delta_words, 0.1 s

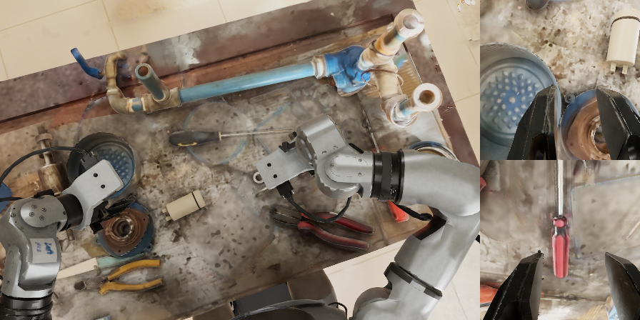R 118 694 145, 7 99 7, -46 -3 89, 47. L -197 677 79, 48 81 33, 59 -2 -81, 31. Camera 761, 0 98 20, 100 0 0

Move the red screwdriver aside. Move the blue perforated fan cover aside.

R right 8 down 3 near 1 tipright 2 open 1 L left 4 away 3 tipaway 0 close 1
